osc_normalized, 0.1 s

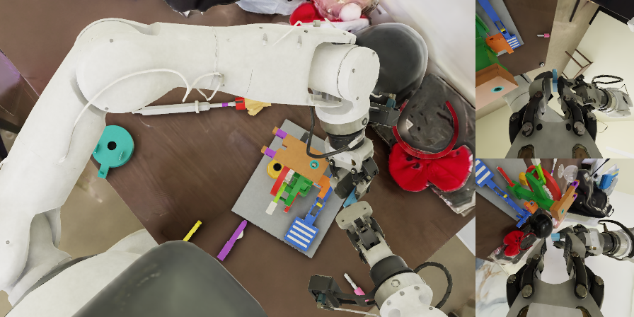R 388 -92 311, 33 74 -58, 3 61 79, 34. L 426 -69 299, -28 -61 -74, 19 -79 59, 9. Camera 203 -3 1264, 13 12 -98, 69 -72 0

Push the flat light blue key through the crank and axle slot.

[0.006, 0.010, -0.007, -0.010, -0.001, 0.012, 0.44, 0.000, 0.000, 0.000, 0.000, 0.000, 0.000, 1.00]
